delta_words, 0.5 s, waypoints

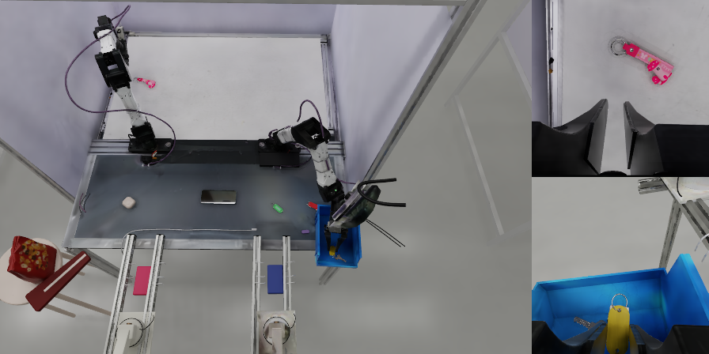R 262 1347 363, -13 39 -91, -98 7 17, 22. L -693 1250 1262, -8 91 41, 98 0 18, 16. Camera 1406, 0 89 45, 100 0 0

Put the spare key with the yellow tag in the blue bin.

R left 3 down 20 near 7 tipaway 6 cw 2 tipleft 9 close 21 L right 0 tipaway 0 open 1
